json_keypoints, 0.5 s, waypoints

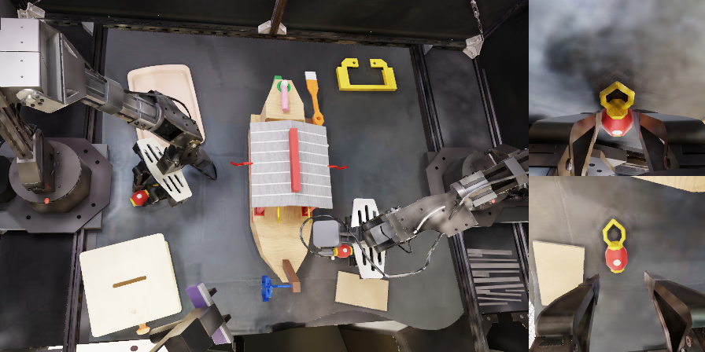R -146 -132 75, 0 0 -100, 100 -2 0, 45. L -24 304 17, -30 43 -85, -83 -56 1, 27. Camera -255 197 861, 31 -18 -93, -4 -98 18
{"right": {"points": [-146.1, -132.7, 194.6, -178.6, -131.8, 74.7, -113.9, -133.2, 74.6]}, "left": {"points": [11.2, 252.4, 119.7, -43.9, 290.5, 17.4, -4.9, 317.0, 17.1]}}

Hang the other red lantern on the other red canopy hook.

{"right": {"points": [-151.4, -141.4, 156.1, -183.9, -143.1, 36.0, -118.3, -140.9, 36.2]}, "left": {"points": [10.6, 254.3, 165.4, -30.0, 294.2, 59.3, -13.0, 304.8, 58.7]}}
